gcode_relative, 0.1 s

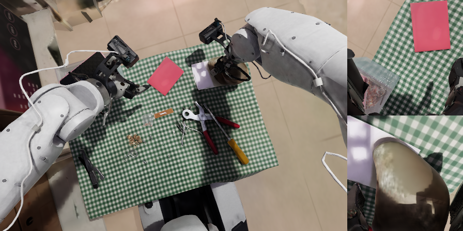R 522 -304 42, 9 3 -100, 37 -93 0, 116. L 554 7 144, 39 -54 -74, -86 -50 -9, 110. Camera 374 -71 683, 3 0 -100, -29 -96 -1

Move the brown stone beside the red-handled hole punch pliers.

T1 G91 G1 X-0.9 Y1.1 Z-0.8 A0.2 B0.1 C-0.1 S116.4
T2 G91 G1 X-4.6 Y-15.4 Z-2.6 A0.2 B0.8 C0.6 S110.3
